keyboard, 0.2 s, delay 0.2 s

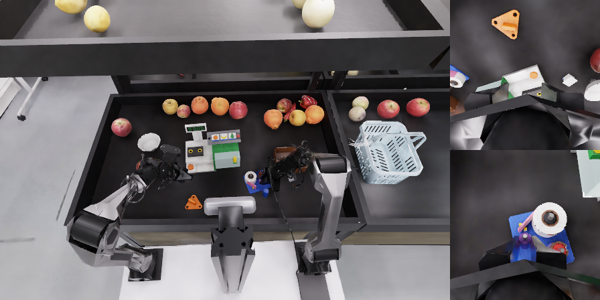R 143 1015 492, -54 84 -5, -7 2 100, 15. L -198 879 459, 14 91 38, -95 2 31, 50. Camera 1084, -2 84 54, 100 2 0

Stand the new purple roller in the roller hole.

R> f6 x15 L> x1
